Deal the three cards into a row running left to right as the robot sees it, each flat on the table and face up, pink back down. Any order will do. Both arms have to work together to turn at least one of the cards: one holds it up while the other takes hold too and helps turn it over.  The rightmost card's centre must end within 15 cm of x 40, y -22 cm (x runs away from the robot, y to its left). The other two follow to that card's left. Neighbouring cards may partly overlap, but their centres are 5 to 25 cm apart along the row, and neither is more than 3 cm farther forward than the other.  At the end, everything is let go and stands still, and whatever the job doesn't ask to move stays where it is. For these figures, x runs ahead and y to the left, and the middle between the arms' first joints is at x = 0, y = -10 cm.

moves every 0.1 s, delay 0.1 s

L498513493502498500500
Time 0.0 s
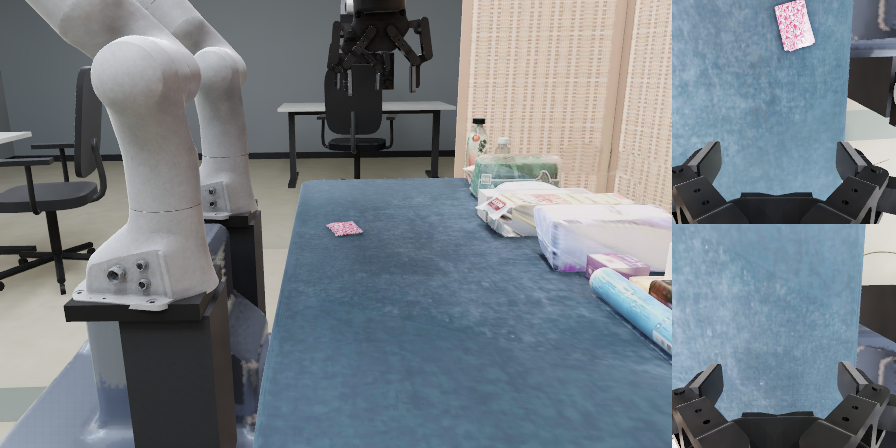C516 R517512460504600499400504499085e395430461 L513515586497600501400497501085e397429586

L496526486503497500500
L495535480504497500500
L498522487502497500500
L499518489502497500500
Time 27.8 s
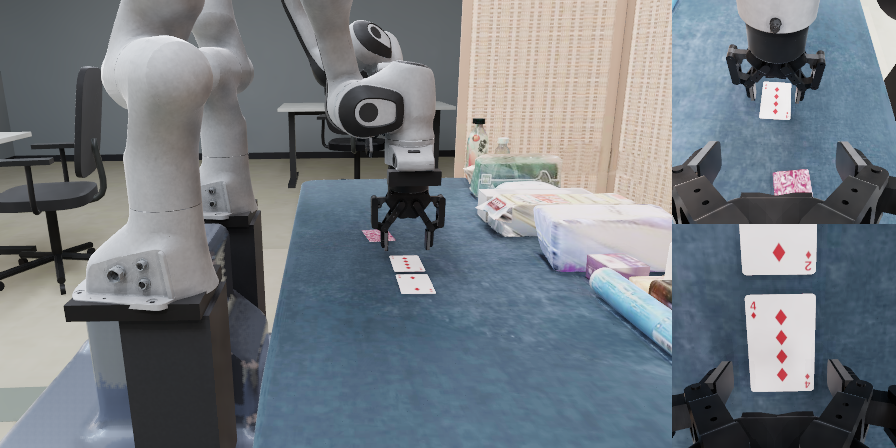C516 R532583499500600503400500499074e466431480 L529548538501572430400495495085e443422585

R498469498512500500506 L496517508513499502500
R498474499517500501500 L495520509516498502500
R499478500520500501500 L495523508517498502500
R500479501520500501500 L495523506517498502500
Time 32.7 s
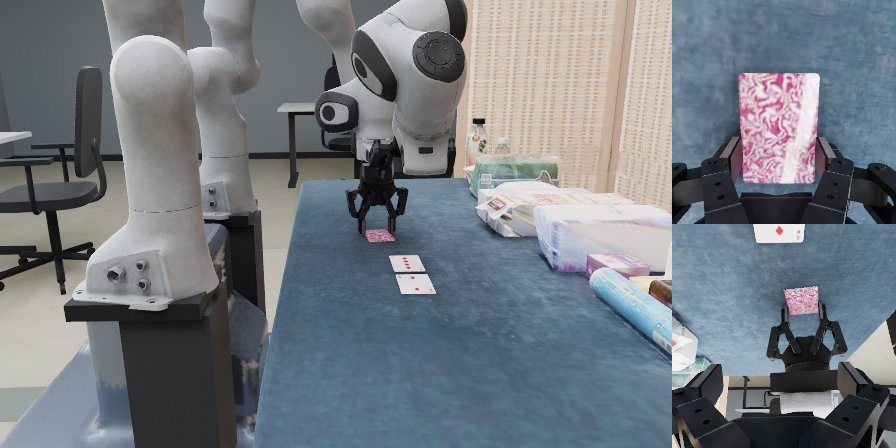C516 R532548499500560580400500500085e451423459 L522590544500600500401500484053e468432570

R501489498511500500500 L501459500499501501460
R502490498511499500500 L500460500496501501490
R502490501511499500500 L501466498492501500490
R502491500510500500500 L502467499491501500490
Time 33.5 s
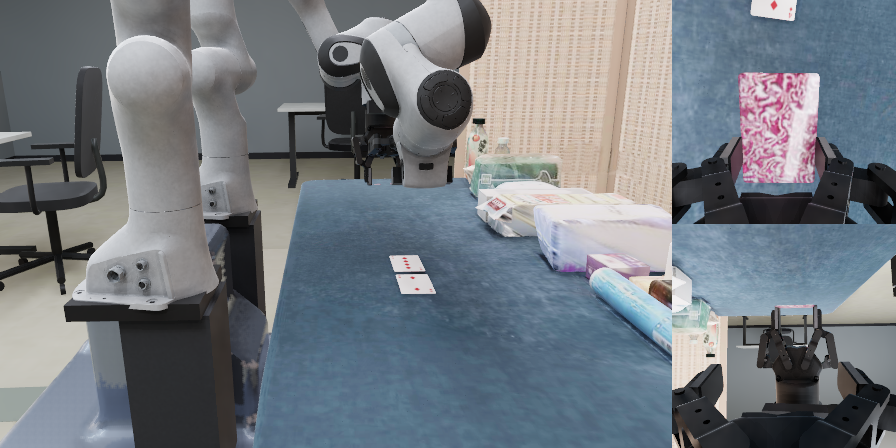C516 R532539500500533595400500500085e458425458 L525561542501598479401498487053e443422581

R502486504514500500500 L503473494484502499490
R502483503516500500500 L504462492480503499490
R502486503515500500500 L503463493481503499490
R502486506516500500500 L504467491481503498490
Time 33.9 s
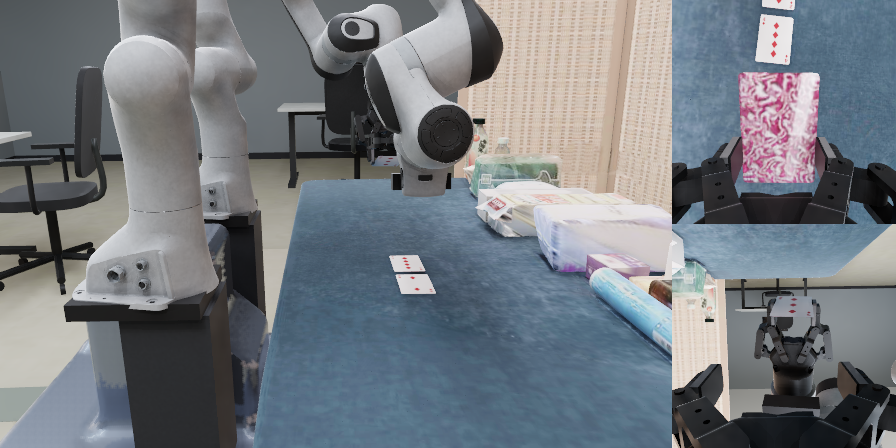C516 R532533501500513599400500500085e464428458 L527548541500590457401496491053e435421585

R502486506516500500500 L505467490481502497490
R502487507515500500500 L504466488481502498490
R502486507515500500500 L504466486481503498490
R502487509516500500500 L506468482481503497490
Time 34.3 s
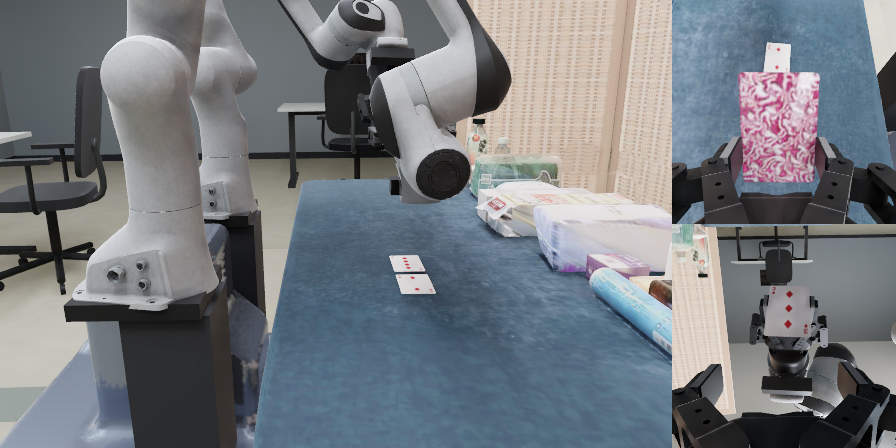C516 R532527504500491600400500500085e473432458 L529534537500576435400496495053e431421589

R502489509516500500500 L507470481481502497490
R502491509515500501500 L506478476482501497490
R502490509513500500500 L505485475485501498490
R502492506509501500500 L503492479489501498490
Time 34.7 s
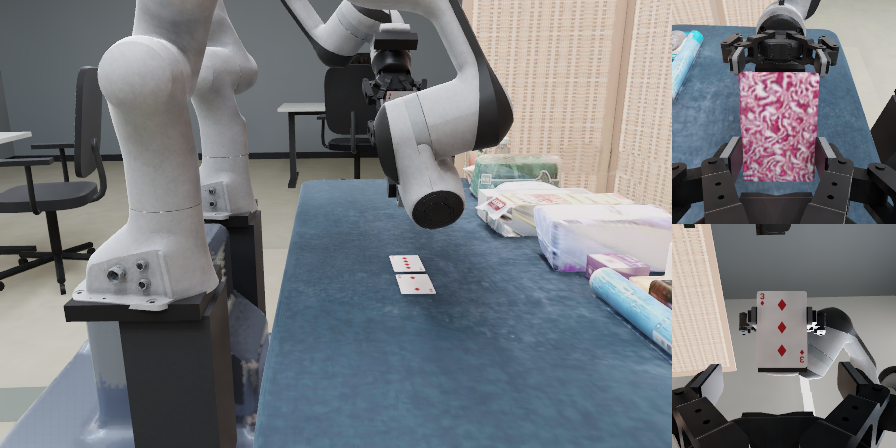C516 R532523507499472596400499499085e480437459 L531524530500559419400498498053e432421591

R502495506506501500500 L502496483492501498490
R501495506504501500500 L502500487494500498490
R501495507504500500500 L501504487496500499490
R501496506 L501502488496500499490
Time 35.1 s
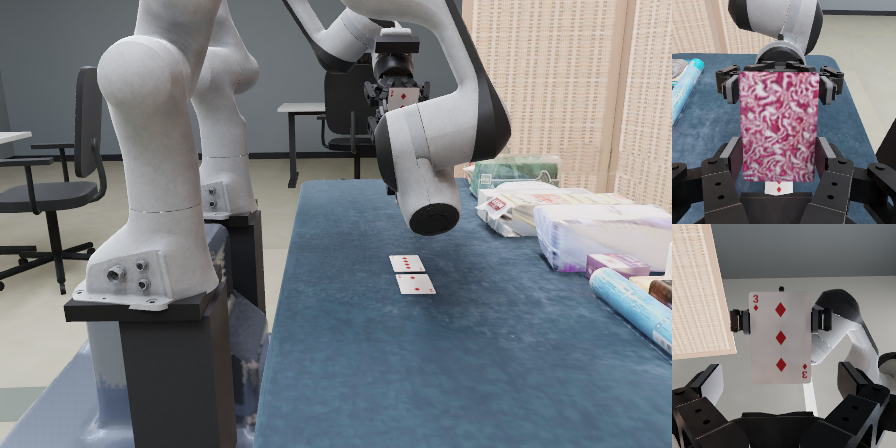C516 R532520511500462593400499499085e483439459 L532523522500548412400499499053e437421589

R501497504502501500500 L501500491497500499490
R501497504502501500500 L500500491497501499490
R501497504503500500500 L500500491497501499490
R501497504 L501500491497500499490
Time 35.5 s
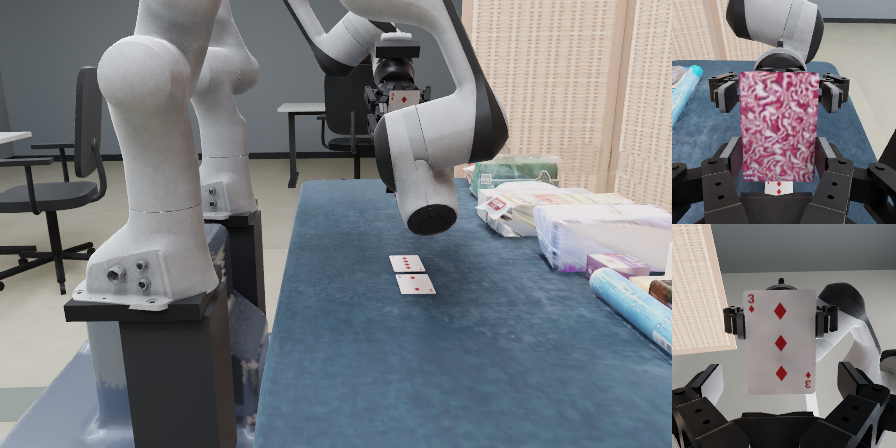C516 R532518513500460591400499499085e483439460 L532524519500545411400499499053e439421588

R502498503 L501500493
R501498502 L500499495
R501499501 L500498497
L500498498
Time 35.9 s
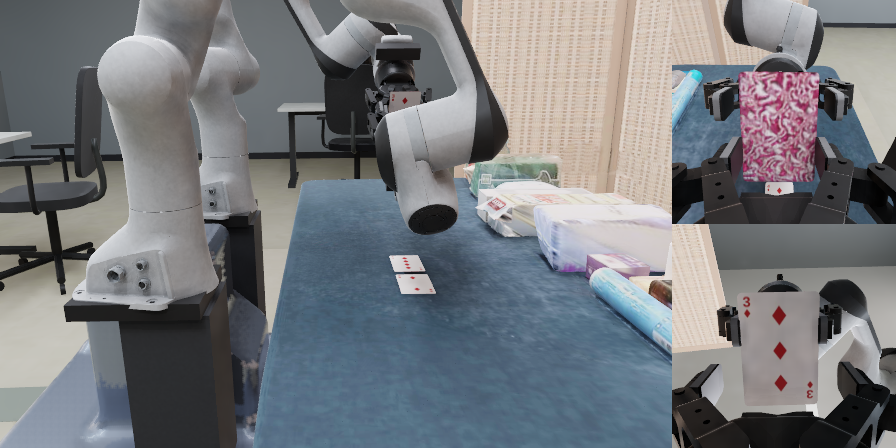C516 R532518514499459591400499499085e483439460 L532525517500544410400499499053e441422587

L500498498
L500498498
L500498498
L500499499
hold
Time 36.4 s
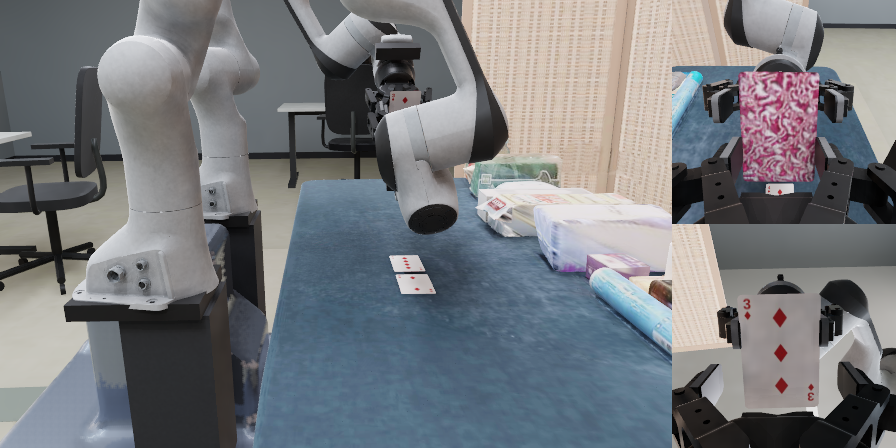C516 R532518514499458591400499499085e483439460 L532525517500543410400500499053e441422587

hold
hold
R500500500501501500466
R500500500501501500466
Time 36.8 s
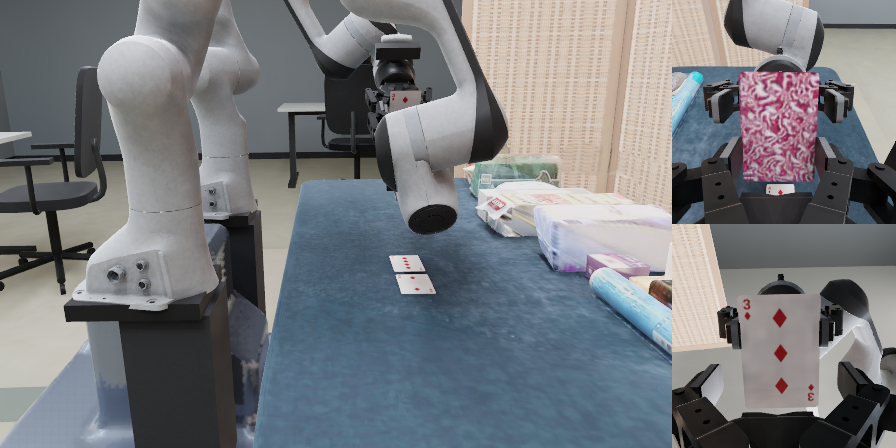C516 R532518514500458591400499500083e483439460 L532525516501543410400500499053e441422587

R500499500501500500470
R500499500500500499479 L500499500
R500496501492500499489 L500497499491500500490
R500494502483500499500 L499496498482501500490
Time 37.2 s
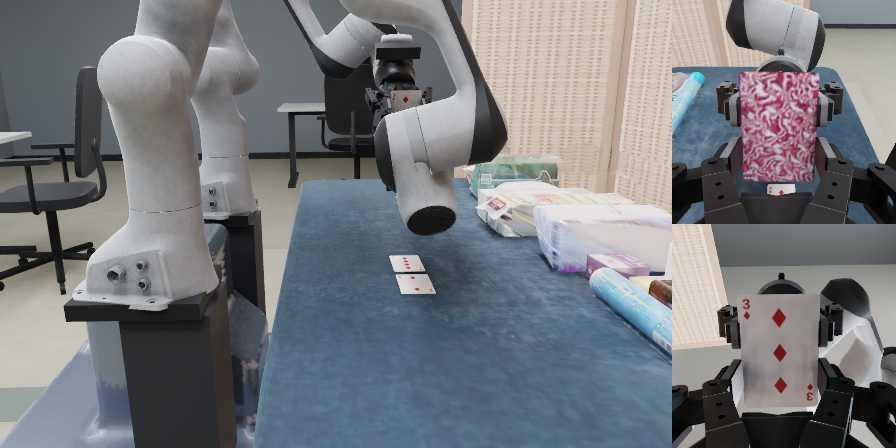C516 R532517514500459591400500500053e481438460 L532524517501542409400500499053e442422587

R500493503478500499500 L500494497477501499490
R500492503479500499500 L500493497479501499490
R499495503481500500500 L498495497481501500490
R499495503480500500500 L498495497480501500490
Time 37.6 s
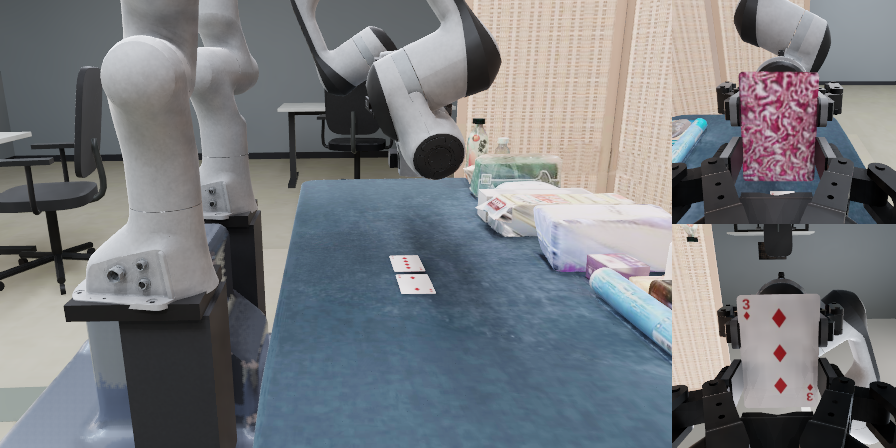C516 R532515515499486599400500499053e463428459 L532522516501514401400500499053e452424584

R500495503480501499500 L499494497480501499490
R500495503480500499500 L499494497480501499490
R500496503480500500500 L499494497480501499490
R500496503480500499500 L499494497480501499490
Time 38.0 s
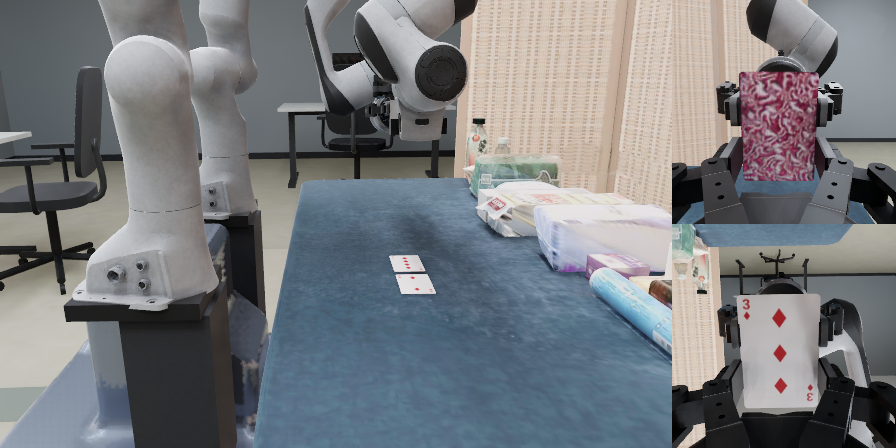C516 R532512516499515599400500499053e444422458 L532520514502485401400500498053e467429581

R500496503480501499500 L499494497480501499490
R500497503480501500500 L499494497481501499490
R500499502489500500500 L499497498489501500490
hold
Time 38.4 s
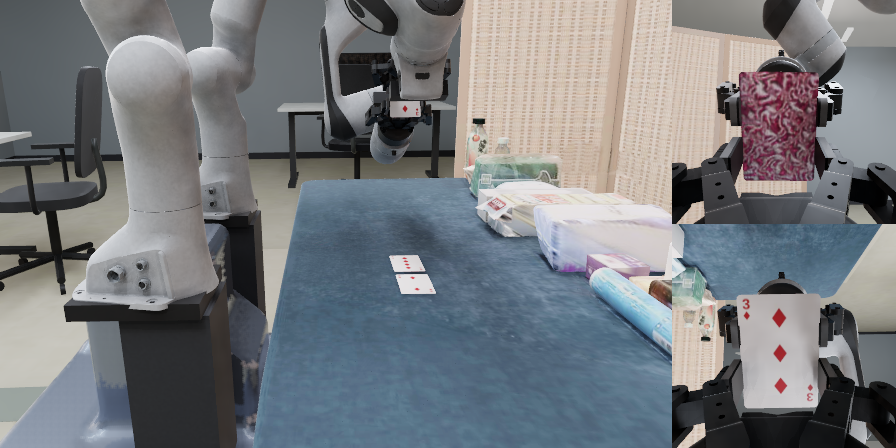C516 R532510517500542591400500500053e431421457 L532517514501458409400500499053e480437578

hold
hold
hold
hold
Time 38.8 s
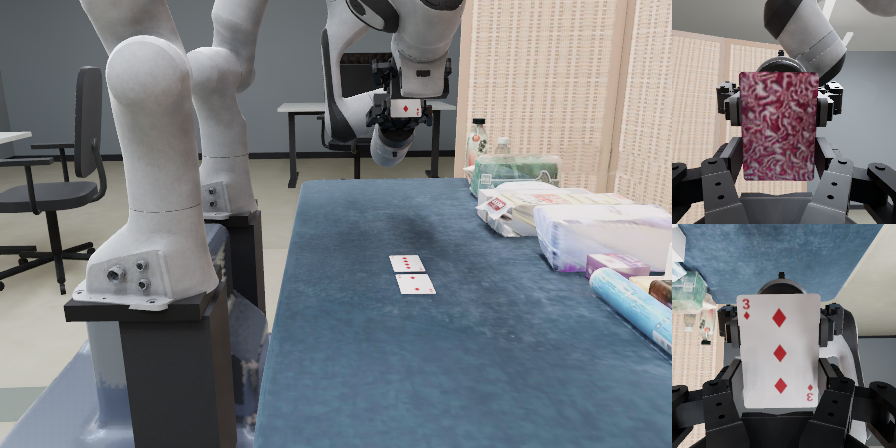C516 R532511517500542591400500500053e431421457 L532517513501458409400499499053e481438578

R500499486495500500460 L498501514505501500532
R501497471491500499460 L498502528510501500532
R502496470492501499460 L499501530509500500532
R501510483492501500490 L500501530510498501524
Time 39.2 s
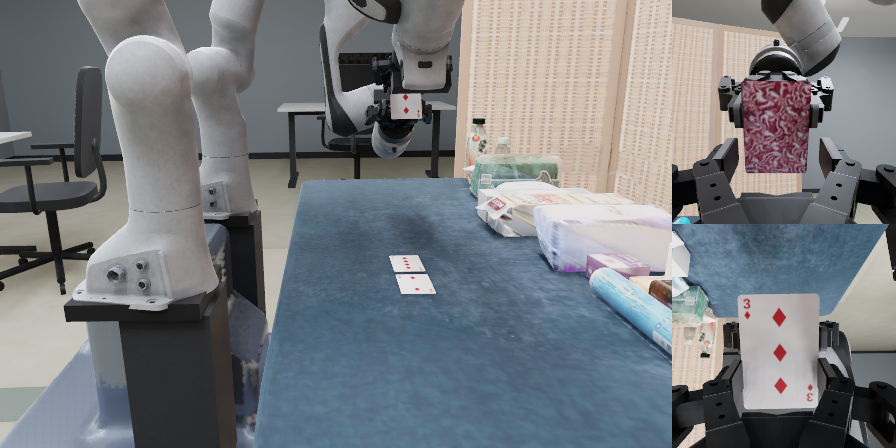C516 R533510511500549587400501500053e429421457 L532517519500466406400500500065e477435580

R496534505487499501490 L498507515515500501516
R500530507488500500490 L501504513513500500507
R500523504490500499490 L501500521512499500500
R500526502487500500490 L499509522515499501500
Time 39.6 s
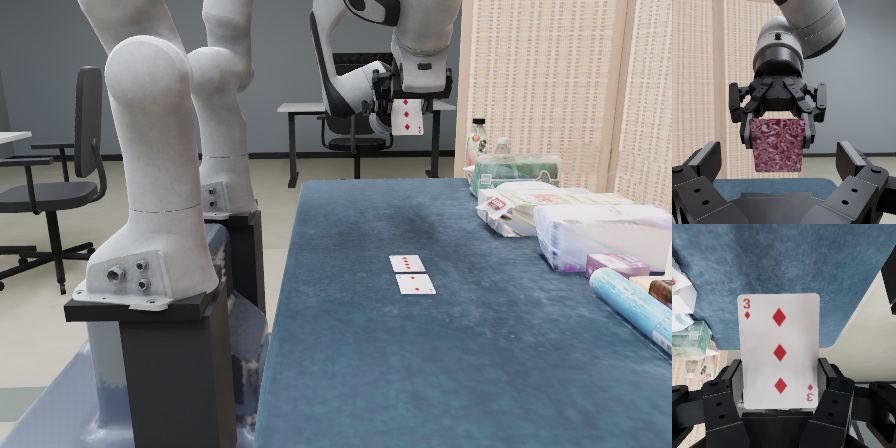C516 R533520511500562579400501499053e429421458 L531518527500482402400500500085e468429585

R498526506489500500490 L500506518513499501500
R499525510489500500490 L499499519512499501500
R501528505487501500490 L499508521515499501500
R499525505489500500490 L501506518512499500500
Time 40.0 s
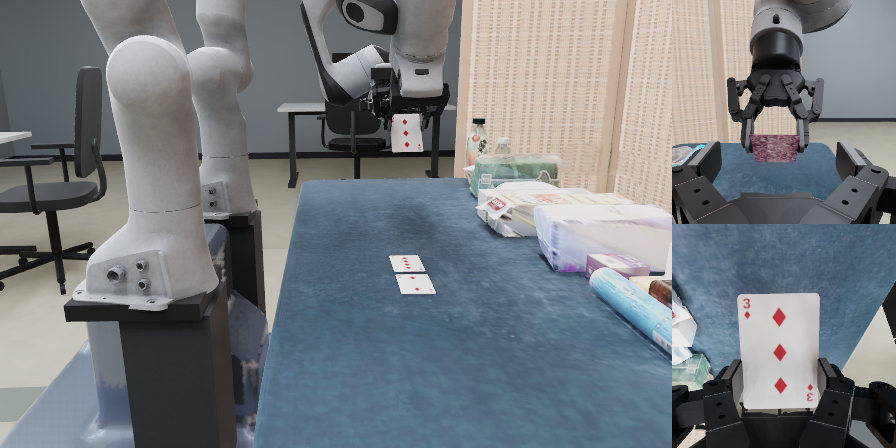C516 R532530513500575567400500499053e432421460 L531521534500502400400500500085e459426588

R499526509489500500490 L499501519511499501500
R501528504487501500490 L499509521515500501500
R499524505489500500490 L501506519513499500500
R499525509490500500490 L499501520512499501500
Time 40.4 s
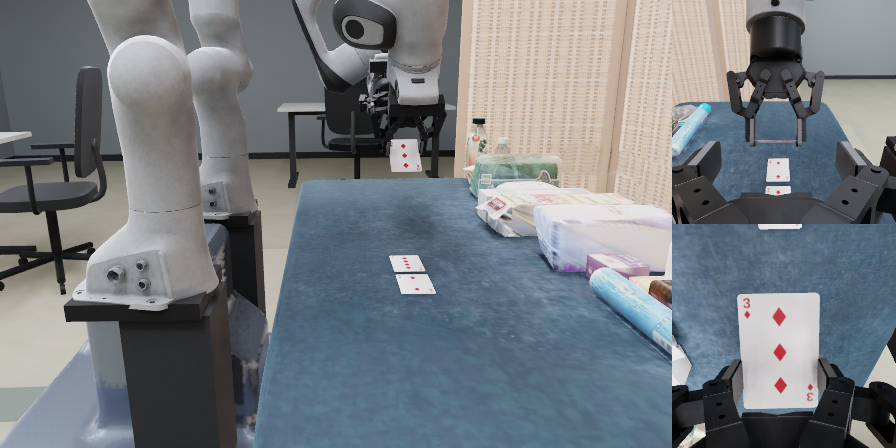C516 R532542516500585552400500499053e437421464 L531523542500521402400500500085e450423590

R502527504487501499490 L498509522515499501500
R501525504489500500490 L500505519512499500500
R500526508489500500490 L500501518511499501500
R502527503487501500490 L499509521515499501500
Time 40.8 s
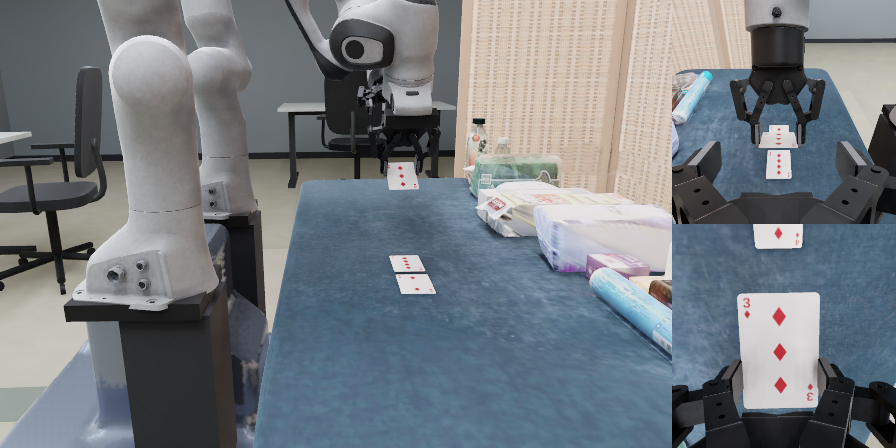C516 R532552520500592538400501499053e445423468 L530524550500538407400500500085e441422592

R500525503488500500490 L501505518513499500500
R499527507489500500490 L499502518512499500500
R502527502487501500490 L498509523515499501500
R501525502488501500490 L500506519512499501500
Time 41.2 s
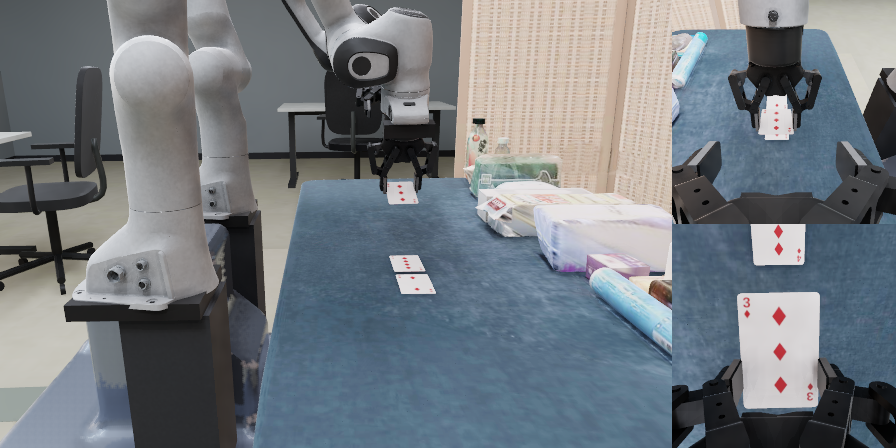C516 R532563522500598522400500499053e453425472 L530527558500555417400500500085e435422593

R501527504490500500490 L499502516510499501500
R503528499489500500490 L500507519513499501500
R502530500489501500490 L500506520513499500500
R501531502493501500490 L499502517511499500500
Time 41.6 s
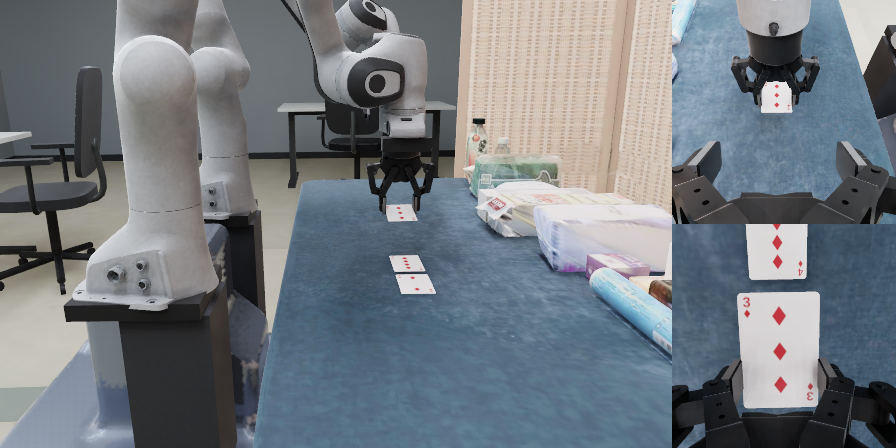C516 R531575523500600506400500499053e463429477 L530530565499569428400500501085e431421592

R502525499497500499490 L499505517510499500500
R502523495 L500504514510499500500
R502521498498500500490 L500503511507499500500
R501514499 L500502509505498500500
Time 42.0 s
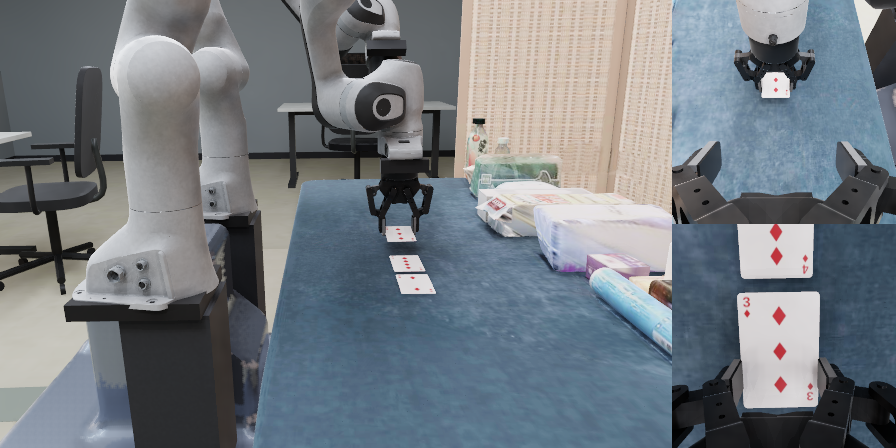C516 R531585524500600501400500499053e471434482 L529531571499579438400500501085e427422592

R502507499 L500503510506498500500
R501504497 L500503510507499500500
R501504496 L500502509506499500500
R500504497 L500502510505499500500
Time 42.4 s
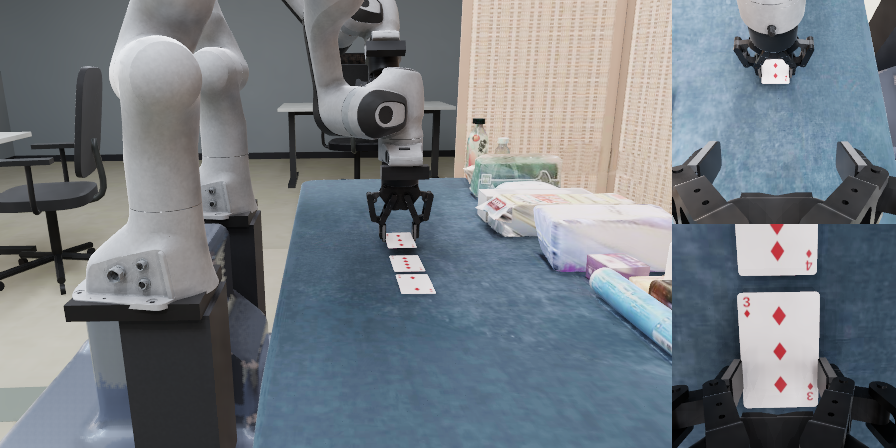C516 R532588524500600500400500499053e474436484 L529532574500584445400500500085e426422591

R500504497 L501502510505499500500
R501503497 L501501508506499500500
R501504497 L501502508505499500500
R501503497 L500501506503499500500
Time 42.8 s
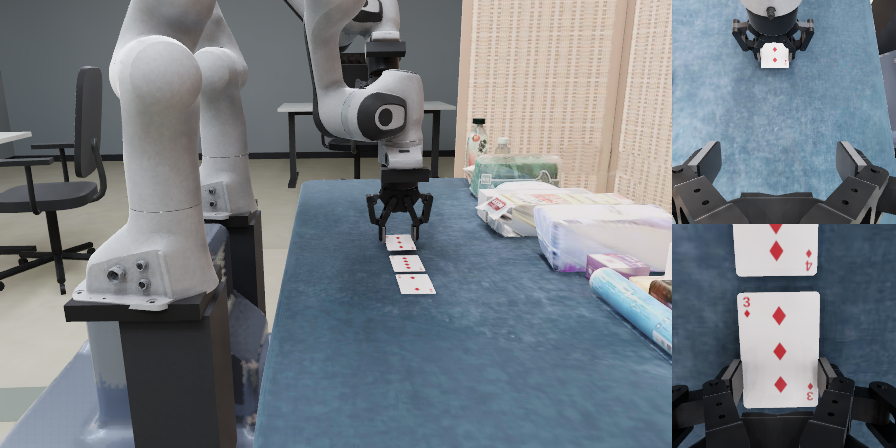C516 R532589524500600500400500499053e474437484 L529533577499587451400499501085e425422591

R501502498 L500500503
R501501498
R500501497
R500501497 L501500502
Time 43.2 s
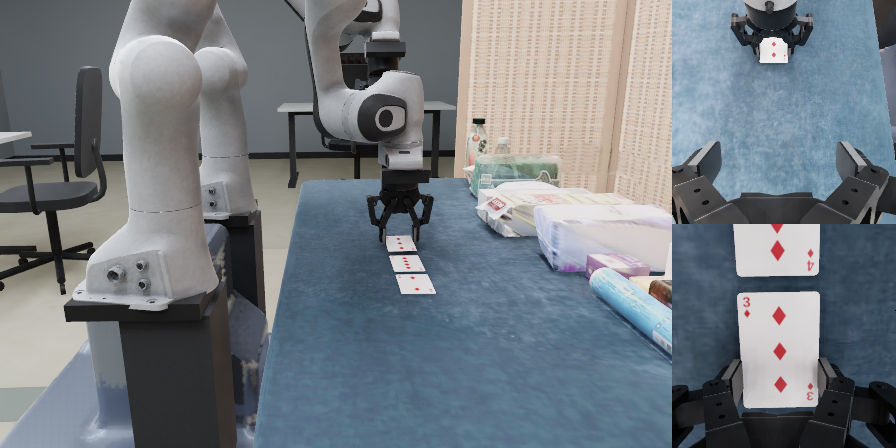C516 R532590524500600500400500499053e475437484 L529533578499588453400499501085e425422591

L501500502
hold
hold
R500494500500500500532
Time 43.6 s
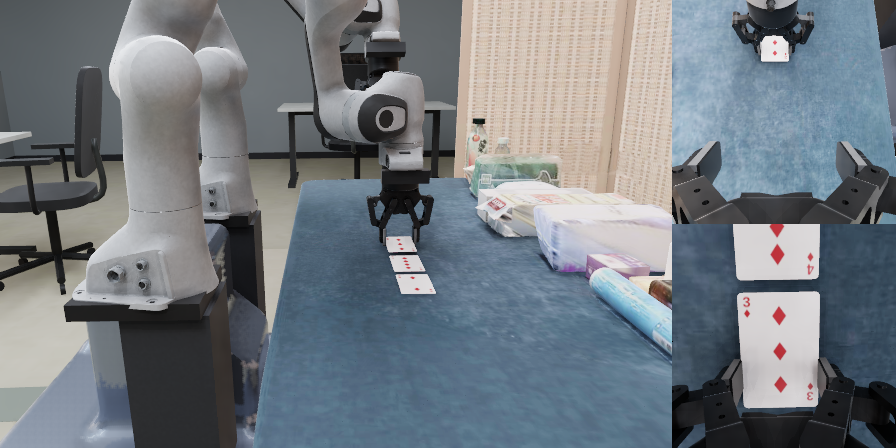C516 R532590524500600500400500499053e474437484 L529533578499588453400499500085e425422591

R500488500500500500532
R500467500500500500532
R498452500500500500524
R497443499500500501515
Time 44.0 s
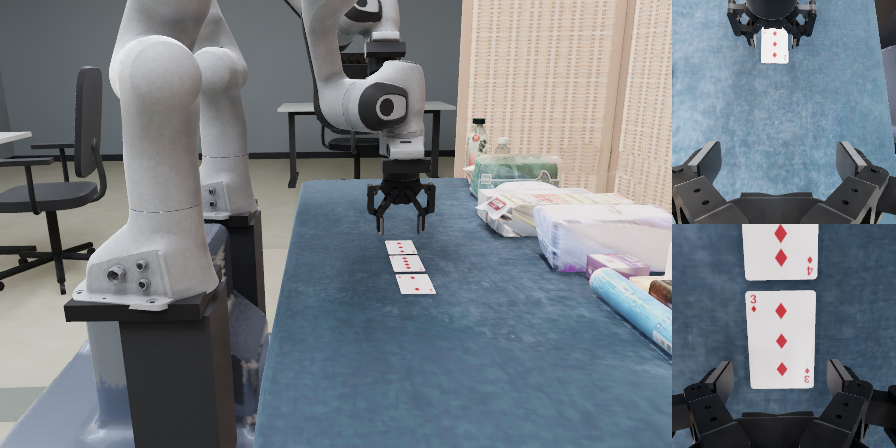C516 R532585524501600500400501499070e472435482 L529533579500588453400499500085e425422591

R497445499500500501506
R498471499
R499493500
R499507500
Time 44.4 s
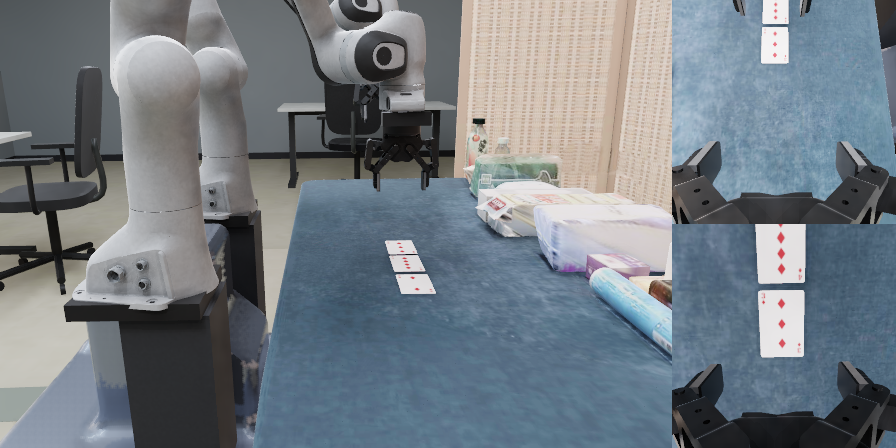C516 R532563523500600499400500499085e456426475 L529533579500588453400499500085e425422591

R500503501
R501497501
R499498500
hold
